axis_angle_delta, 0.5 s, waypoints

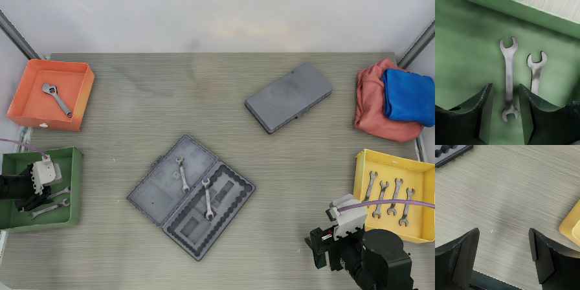R 213 -236 136, 68 29 -67, 38 -92 0, 61. L 323 447 21, 20 -48 -85, -92 -40 1, 32. Camera 135 -7 863, 37 1 -93, 1 -100 0

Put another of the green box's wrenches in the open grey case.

right position: 0.0 0.0 0.0; gripper: 6.2
left position: 0.2 -0.4 -0.3; rotation: 0.00 0.28 -0.96 0.8; gripper: 3.1
